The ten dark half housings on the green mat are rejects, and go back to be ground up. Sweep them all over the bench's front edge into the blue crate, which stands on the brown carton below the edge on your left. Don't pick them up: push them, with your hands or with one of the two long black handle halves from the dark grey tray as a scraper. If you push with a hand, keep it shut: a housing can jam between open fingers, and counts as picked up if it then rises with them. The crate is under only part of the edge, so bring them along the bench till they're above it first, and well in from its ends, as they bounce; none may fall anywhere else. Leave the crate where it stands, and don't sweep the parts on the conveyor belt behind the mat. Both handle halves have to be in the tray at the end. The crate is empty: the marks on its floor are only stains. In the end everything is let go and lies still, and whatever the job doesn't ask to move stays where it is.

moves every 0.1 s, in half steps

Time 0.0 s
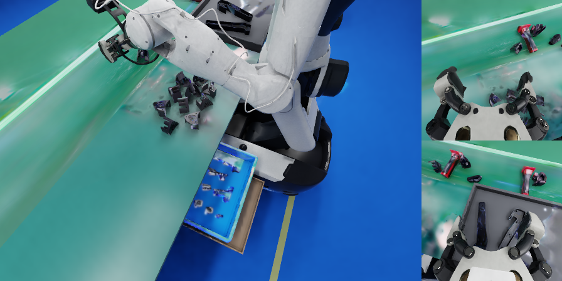C562 R523605536420559514516499599121e642578493 L430596392437559549563503577120e540590340

R493516495499500494460 L514514501491498489460
R485534490499500489460 L527528503483496478460
R479546487498500485461 L533528509481496474461
R477552483496500481480 L535528510481496474479
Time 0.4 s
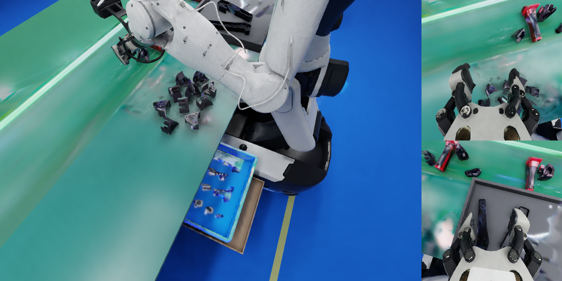C562 R520612534426566513517499599073e639579497 L435602392446575539561502579074e536589339

R474552482496498481492 L535530510478496473491e463480466
R474552482497498483500 L535530510478496473500e452474456
R475552484497500483500 L537534505475498472500
R474554482497500483500 L538536506479498471500
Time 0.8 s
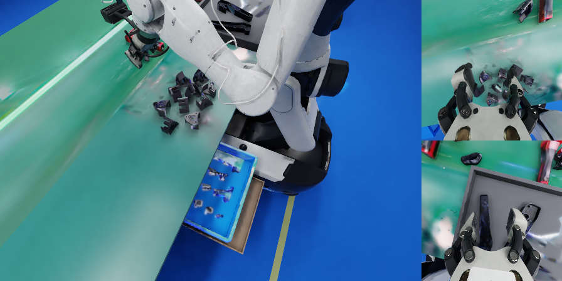C562 R516623531436576512517499599069e631582503 L443610394463589525558501582069e527583331

R472552483497500483500 L533534502478498473500e411410415
R474552482496500481500 L530532497475498475500e409406436
R473550485496500481500 L516518496484500488500
R474548487497500483500 L501504497
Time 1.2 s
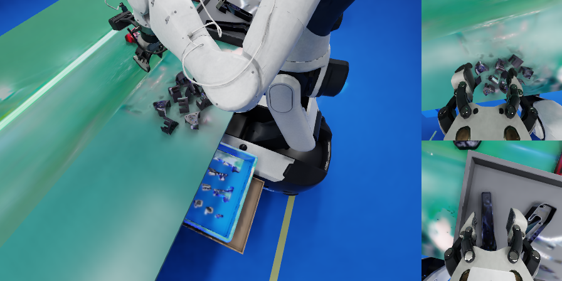C562 R512635528447584510517499599069e622585506 L448615394475596514557503582069e513569320

R482530492498500492500 Le483470482
R485526490498500492500 Le480462477
R486528492499500489500 L496500493
R484526488498500492500
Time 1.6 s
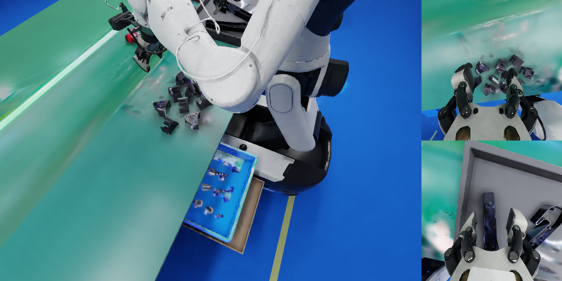C562 R510641526453588509516499599069e615588507 L448615394475596514557503582069e511565317

R487520493499500494500 Le484468484
R490518494499500494500 Le479458479
R491514496498502497500e484498513 L498500492
R493512495498502497500e487496514
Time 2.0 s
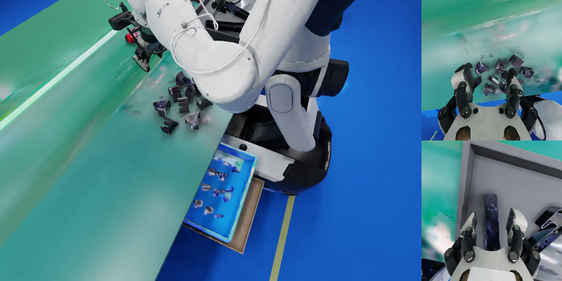C562 R508644524456590508517500599069e612588508 L448615394475596514557503582069e509561316

R495510498 Le483464486
R495510498500500496500 Le480458484
R495510498 L497498495
R494510497500500496500
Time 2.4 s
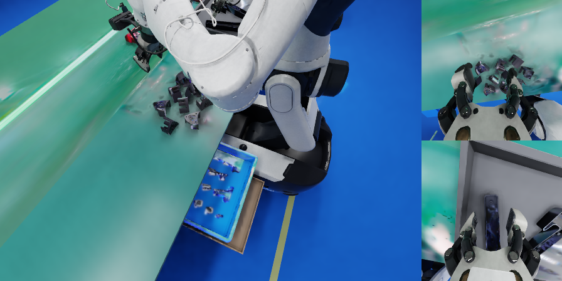C562 R507646524459591508517499599069e610588509 L448615394475596514557503582069e507558314

R496506497
Re498496508 Le489478492
Re500494509 Le490480494
hold
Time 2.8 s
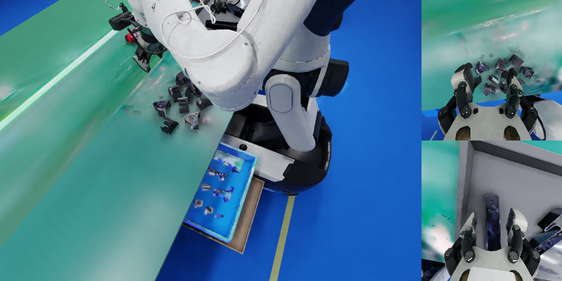C562 R507647523460591508517499599069e609588510 L448615394475596514557503582069e506556313

hold
hold
hold
hold
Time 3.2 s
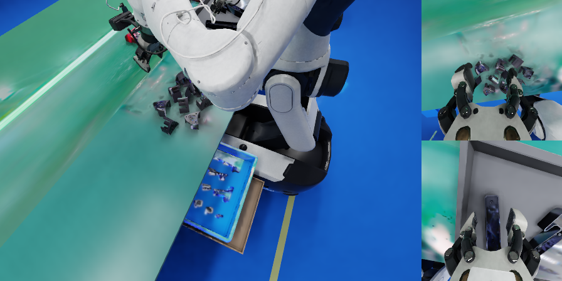C562 R507647524460591508517499599069e609588510 L448615394475596514557503582069e506555313

hold
hold
hold
R498516501498498501500
R496532500
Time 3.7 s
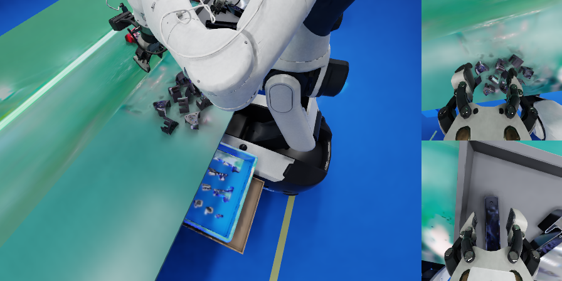C562 R506649524459591507516500599069e609588510 L448615394475596514557503582069e506555313

R497542499500496500500
R495542496
R498536497500496500500
R498532497
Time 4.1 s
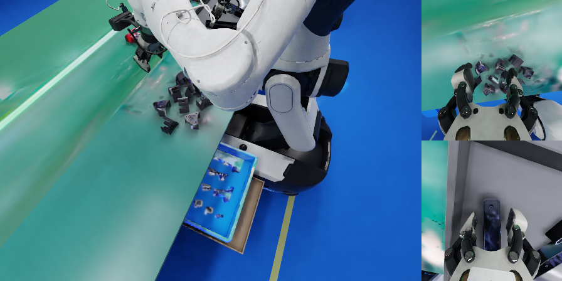C562 R506656524458591506514500599069e608589509 L448615394475596514557503582069e506555313

R497518499500498500460
R498506497500498500460
R496498497500498500460
R499500498500498500460
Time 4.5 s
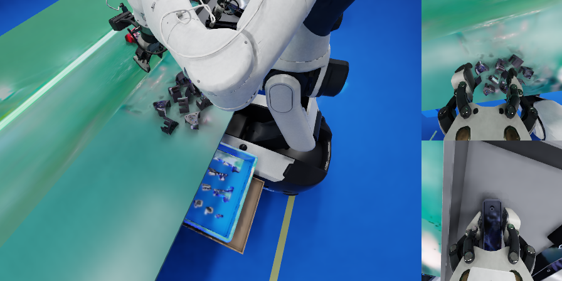C562 R505658524459591506513500599043e607589509 L448615394475596514557503582069e506555313

R499500498500498500460
R501500497500500500460
R500480496
R499460494
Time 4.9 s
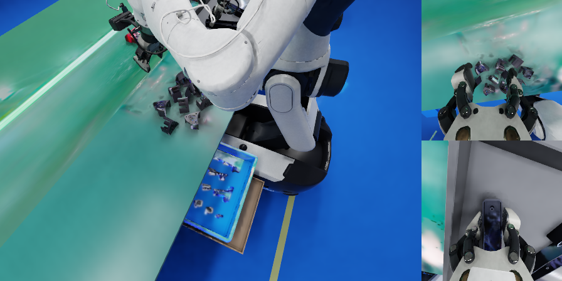C562 R505655523459591506513500599043e607589509 L448615394475596514557503582069e506555313

R495440496
R498430497
R496454500
R495482503
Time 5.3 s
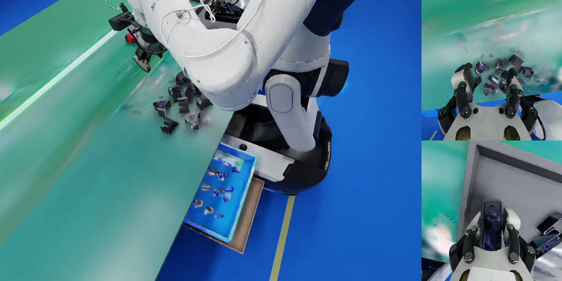C562 R505646522458591506513500599043e608588510 L448615394475596514557503582069e506555313

hold
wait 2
R495498482
R486498462500502500490
R478500439498504501490
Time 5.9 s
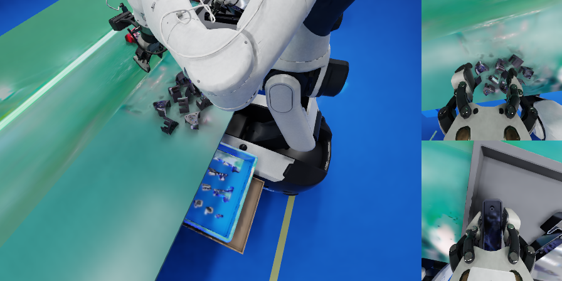C562 R503646518459591507515499599043e606589509 L448615394475596514557503582069e506555313

R476500433 Le491482496
R477498430500502500490e476512486 Le488478495
R475498431500504500490e473510488
R474498430
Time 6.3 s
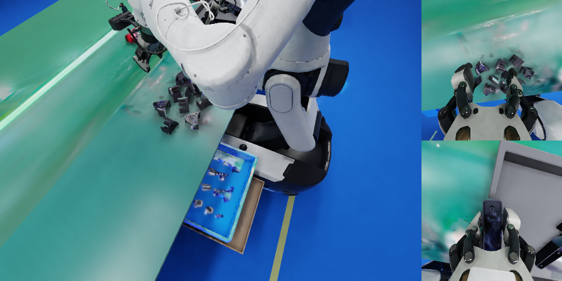C562 R499646505459591508518499598043e601592505 L448615394475596514557503582069e505553312

R474498430498502501490
R475498431498504501490
R475500431500504500490 Le489480497
R477502430500504500490 Le489478497
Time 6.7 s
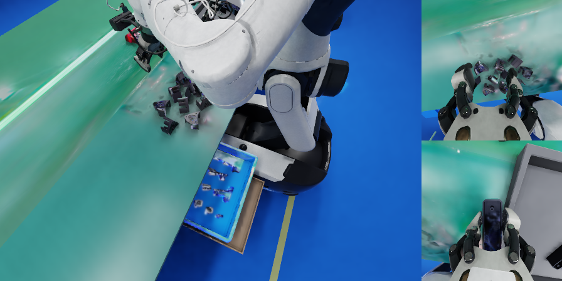C562 R495645492459591510522499598043e595594499 L448615394475596514557502582069e505551312

R476500429e466506480 L496498497
R477500430500502500490e462504482
R476498436500504500490
R475500431
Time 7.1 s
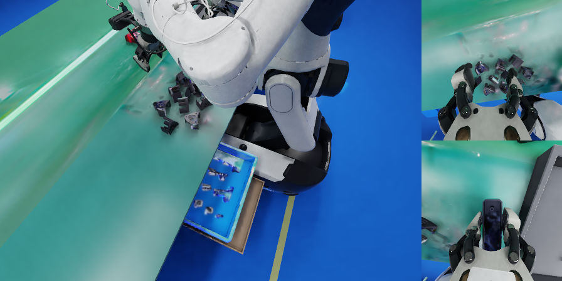C562 R490645479460591511525499597043e589596494 L448615394475596514557503582069e504550312

R475500431500504500490
R478500432 Le494484497
R477498430500502500490 Le492482498
R476500433500504500490
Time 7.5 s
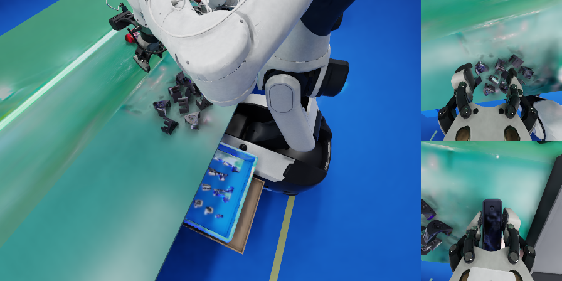C562 R486645466460591513528499596043e582597486 L448615394475596514557503582069e503549312

R477500430498504501490
R477500430500504500490 L507520508500498500500
R476500433500504500490 L513538516501496502500
R479520443e488498429 L524554526503496501500
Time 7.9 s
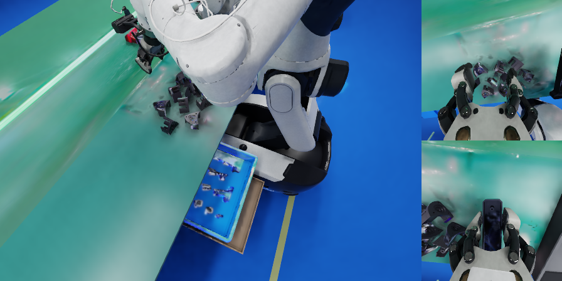C562 R480646453460591514531499595043e576596477 L448619396473595514555504583069e504551313

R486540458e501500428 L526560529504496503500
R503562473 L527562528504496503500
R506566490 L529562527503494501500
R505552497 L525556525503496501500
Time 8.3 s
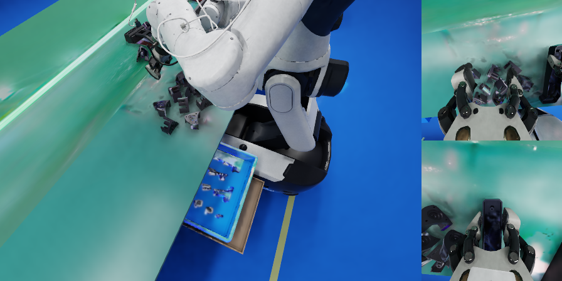C562 R479656449460591514532499595043e576596469 L452631402469594515551503586069e505558316

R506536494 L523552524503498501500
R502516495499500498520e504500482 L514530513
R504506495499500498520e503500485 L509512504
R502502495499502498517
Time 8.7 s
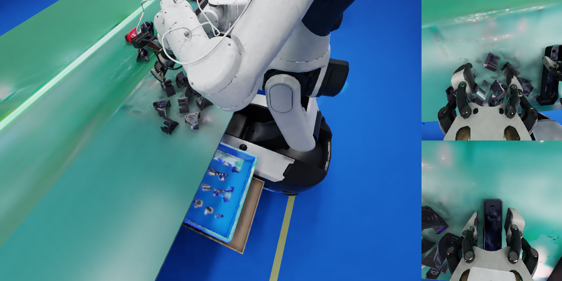C562 R479659449461591514532499595060e577596467 L454636404469594516551502586069e506561318

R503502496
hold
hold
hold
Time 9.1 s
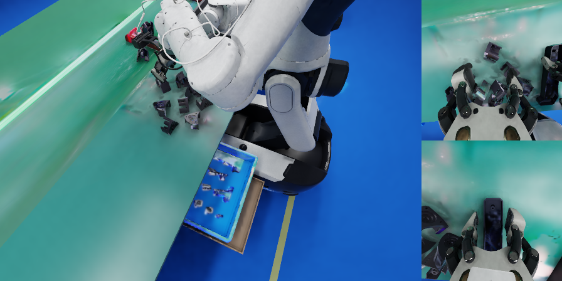C562 R480659449461591514532499595062e577596466 L455636404469594516551502586069e506561318

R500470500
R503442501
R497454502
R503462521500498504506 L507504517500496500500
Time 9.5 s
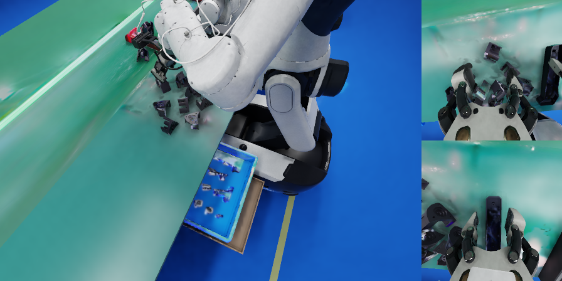C562 R480651449461591514532500595063e577596468 L454636404469594515550503587069e506561318

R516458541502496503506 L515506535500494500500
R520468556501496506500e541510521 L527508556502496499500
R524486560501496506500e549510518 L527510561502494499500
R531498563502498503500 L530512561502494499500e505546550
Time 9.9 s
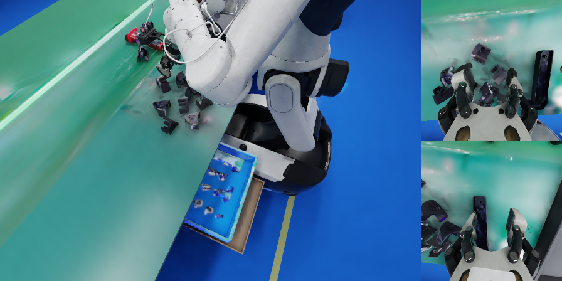C562 R484645460457589513529500596067e584598473 L458638414467594514545503589069e504567326

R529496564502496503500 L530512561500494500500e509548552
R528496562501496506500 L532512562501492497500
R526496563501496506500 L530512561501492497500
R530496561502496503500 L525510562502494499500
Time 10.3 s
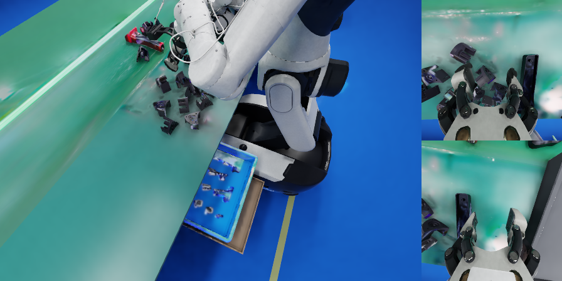C562 R489644472453588512526500597067e593599481 L463640425467594511540503592069e505575336

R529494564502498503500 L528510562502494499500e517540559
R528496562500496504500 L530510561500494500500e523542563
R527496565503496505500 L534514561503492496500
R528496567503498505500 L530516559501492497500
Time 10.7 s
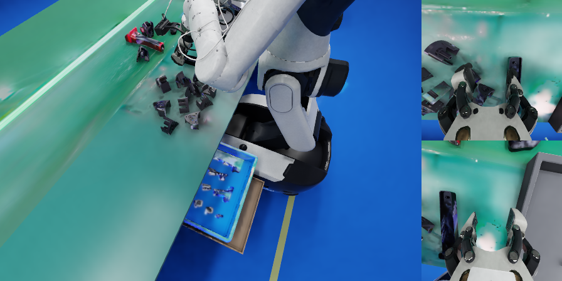C562 R493643485450586512524500597067e601597488 L468642437466593510535503594069e508581348

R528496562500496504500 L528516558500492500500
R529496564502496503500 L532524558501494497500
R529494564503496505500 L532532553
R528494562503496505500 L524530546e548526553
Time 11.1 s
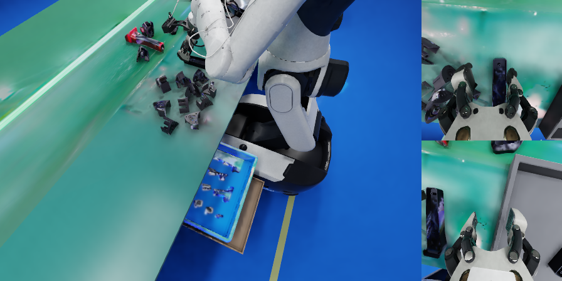C562 R498641497446583511520501598067e609594494 L472647448465593509532503595069e515587360

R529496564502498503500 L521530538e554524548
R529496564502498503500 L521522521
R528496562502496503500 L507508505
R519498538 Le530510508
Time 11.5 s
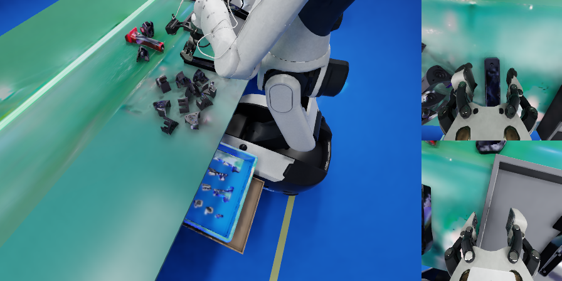C562 R503640509443582510518500598067e616591499 L474650452466593508532503595069e521590365

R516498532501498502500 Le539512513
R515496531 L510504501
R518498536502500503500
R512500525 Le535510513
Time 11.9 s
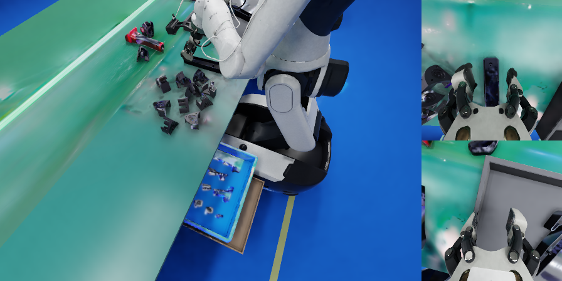C562 R505639516441580510517500599067e620589502 L474650452466594509532503595069e525591367

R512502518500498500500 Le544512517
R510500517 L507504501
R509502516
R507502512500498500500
